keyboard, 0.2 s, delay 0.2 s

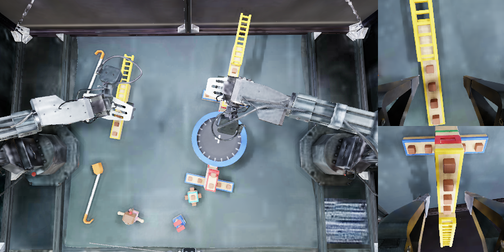R 120 715 190, 7 96 27, -98 1 21, 44. L -226 786 150, 11 96 24, 96 -4 -27, 59. Camera 853, -1 99 11, 100 1 0

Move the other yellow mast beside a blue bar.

L> a4 f4 w2 q1 j1
